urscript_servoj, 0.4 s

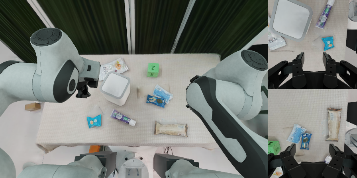R joints 2 -35 -3 -159 8 125 44, 344 -227 260, 3 14 -99, -100 8 -2, 74. L joints -1 -35 -3 -153 -2 117 43, 351 226 298, 0 1 -100, -100 1 0, 42. Camera 123 11 882, 38 2 -93, 5 -100 -1
servoj([0.0281, -0.6172, -0.0461, -2.7753, 0.1458, 2.1827, 0.7755]) # right
rq_move(32) # right
servoj([-0.0135, -0.6193, -0.0585, -2.6650, -0.0293, 2.0495, 0.7488]) # left
rq_move(129) # left

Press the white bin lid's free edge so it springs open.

servoj([0.1273, -0.4451, -0.1422, -2.8286, 0.3553, 2.4130, 0.6464]) # right
rq_move(33) # right
servoj([-0.0398, -0.5019, -0.1060, -2.6429, -0.0584, 2.1435, 0.6903]) # left
rq_move(254) # left
